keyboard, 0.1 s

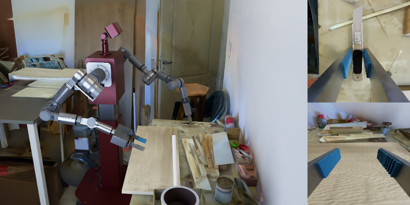R -59 729 1336, 92 39 -9, -10 0 -100, 74. L 260 801 1795, 26 96 -4, -5 -3 -100, 23. Camera 842, 0 34 94, 100 0 0

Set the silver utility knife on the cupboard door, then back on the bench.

L> a7 r12 s3 x23
